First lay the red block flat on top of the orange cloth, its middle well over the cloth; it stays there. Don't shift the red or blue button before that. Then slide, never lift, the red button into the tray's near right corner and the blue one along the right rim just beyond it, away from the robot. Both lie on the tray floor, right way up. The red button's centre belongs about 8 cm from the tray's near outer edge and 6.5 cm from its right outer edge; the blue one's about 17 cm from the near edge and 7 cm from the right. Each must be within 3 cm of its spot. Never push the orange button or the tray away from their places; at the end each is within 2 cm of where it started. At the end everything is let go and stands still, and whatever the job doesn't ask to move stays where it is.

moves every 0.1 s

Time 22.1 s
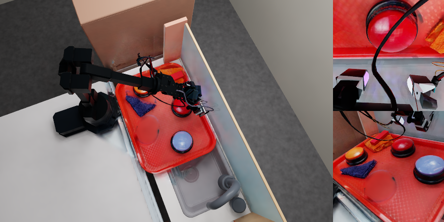C574 R525688316549585519463500593059

R501503505
R500503503
R500502502
R500502502
R500502501
R500501502
R500502502
R500502502
R500502502
R500502502
R500502502
R500502502
R500502502
R500517502
R500532502
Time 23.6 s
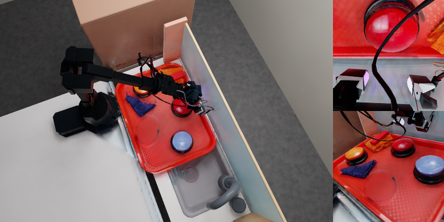C574 R526691317551584520462501593059

R497528502
R497523501
R500521502
R488516499499494503500
R476509495498488506500
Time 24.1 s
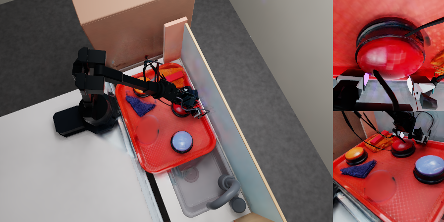C574 R523701317546586522455502589059

R476502493498486506500
R479499492498486506500
R480500490497486505500
R480501490497486505500
R479502489496485505500
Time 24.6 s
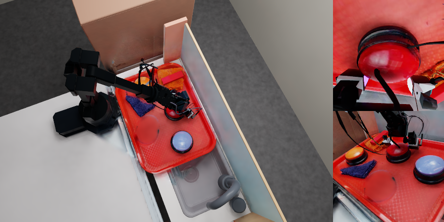C574 R513701315531591529432501573059

R479502488496485505500
R479502487495485505500
R479502486495485505500
R479501485495484505500
R479502485495484505500
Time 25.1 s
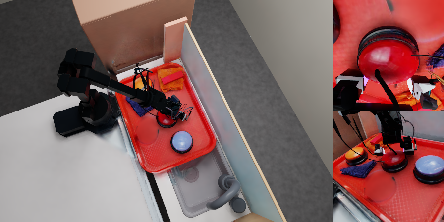C574 R503702310515595527412500548060

R481501484494485503495
R481501484494485503495
R482500483494484503493
R482500483494484503493
R484500481493484502491
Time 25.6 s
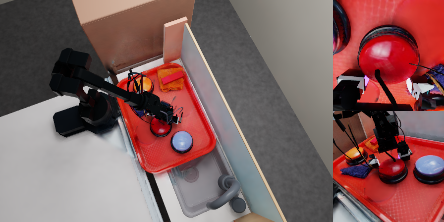C574 R495703302504598519402501518056

R484500480493484502490
R486499479493484501492
R487499478494484500500
R489499477494484500500
R490500476493484500500
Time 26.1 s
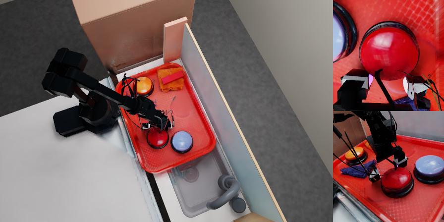C574 R489702292500600508401501485046

R493500475493484499500
R495500474494484499500
R497499476497487499500
R500499478498490499500
R500500481499492500500
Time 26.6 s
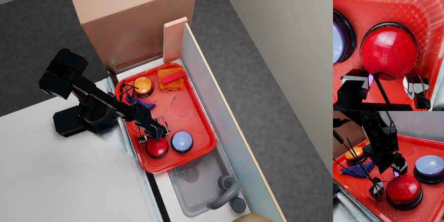C574 R487702283498600502409499458046

R501499483499493500500
R499490493500497500500
R497480501
R498466506499501499507
R498456507499500498506
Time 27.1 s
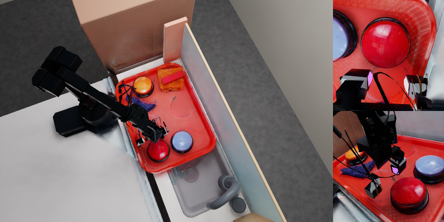C574 R485694282497600502412498453050

R500459506498500497510
R500465506498500497507
R501480504
R502492501
R501498500
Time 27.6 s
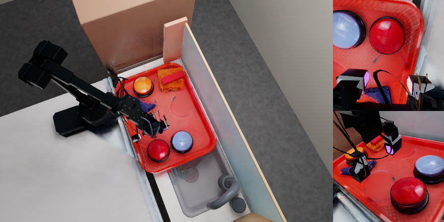C574 R485684283499600501411500453058

R501498500
hold
hold
hold
hold
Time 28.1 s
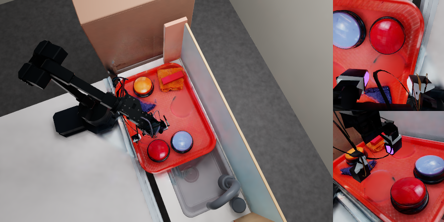C574 R485684283499600501411500454058

hold
hold
hold
hold
hold
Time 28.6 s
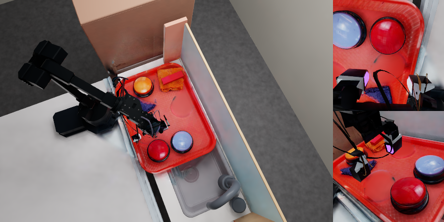C574 R485683283499600501411500454058

done
